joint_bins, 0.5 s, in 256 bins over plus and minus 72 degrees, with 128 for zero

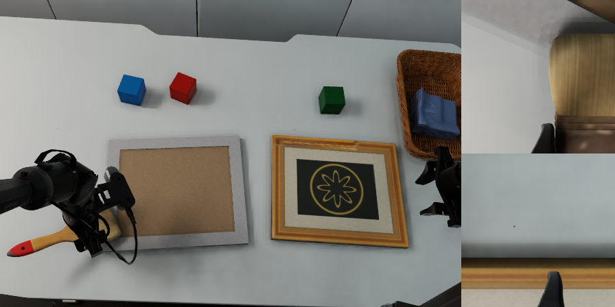R joints -38 108 -63 10 53 51, 274 -462 66, 0 16 -99, -100 5 1, 63. L joints -23 99 -37 8 41 30, 200 245 54, -10 17 -98, -88 -48 1, 74. Camera 3 1 852, 42 -5 -91, 0 -100 6

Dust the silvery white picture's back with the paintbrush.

128 128 128 128 128 128 161 98 145 100 121 141 105 85
